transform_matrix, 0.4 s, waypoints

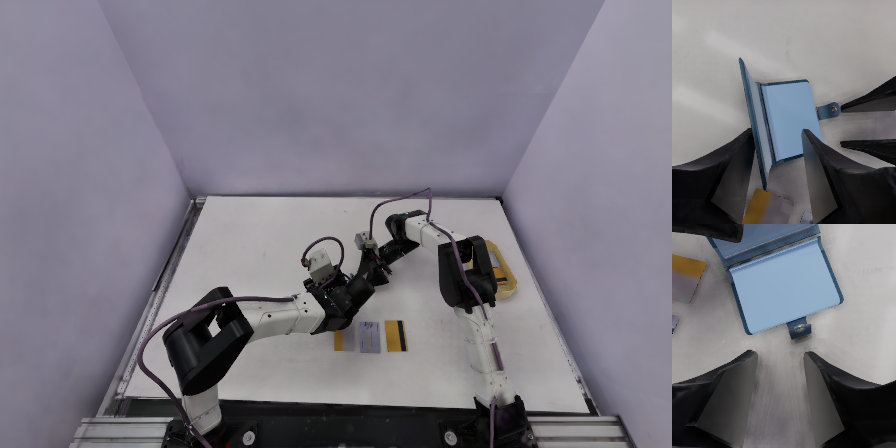R 398 -52 24, -30 82 -49, 95 28 -11, 42. L 338 45 76, 84 21 -49, 37 -89 25, 46. Camera -121 20 857, 66 1 -75, 0 -100 -1
right matrix: -0.042 0.953 -0.300 0.398 0.497 0.280 0.821 -0.052 0.866 -0.114 -0.486 0.024; gripper: 0.042
left matrix: 0.388 0.372 0.843 0.338 0.393 -0.894 0.214 0.045 0.834 0.248 -0.493 0.076; gripper: 0.046

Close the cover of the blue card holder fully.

right matrix: -0.091 0.960 -0.263 0.414 0.425 0.277 0.862 -0.047 0.901 -0.033 -0.433 0.053
left matrix: 0.387 0.371 0.844 0.338 0.389 -0.896 0.216 0.045 0.836 0.245 -0.491 0.076; gripper: 0.045
